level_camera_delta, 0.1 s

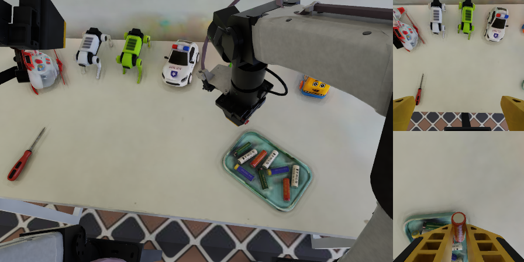R 82 474 277, 4 100 5, 68 -7 73, 13. L -252 232 264, 6 89 45, 100 -2 -8, 94. Camera 545, -3 89 45, 100 4 0

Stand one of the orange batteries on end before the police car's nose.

R456484512523517531487 L500500500
